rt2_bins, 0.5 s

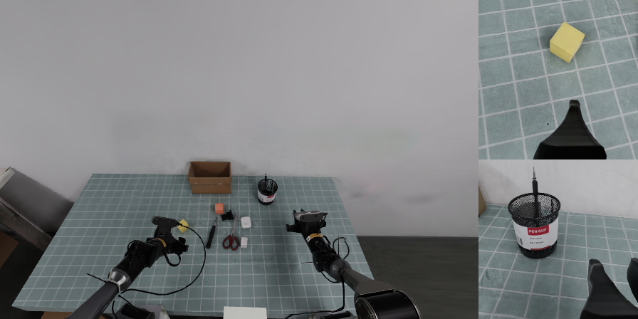R 356 -233 140, 93 14 -35, 16 -99 2, 23. L 243 232 106, 53 -13 -84, -18 -98 4, 55. Camera -108 7 917, 69 0 -72, 2 -100 2

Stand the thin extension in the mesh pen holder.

0 93 99 127 126 131 106 194 162 95 115 133 160 124 155
